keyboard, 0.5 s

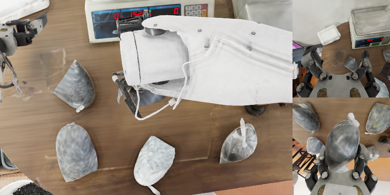R 4 689 181, -6 99 10, 98 4 18, 87. L -263 587 294, 1 58 81, 100 3 -3, 120. Camera 875, 0 98 22, 100 0 0

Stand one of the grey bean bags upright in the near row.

R> d4 f43 w34 i21 q1 j4 x39
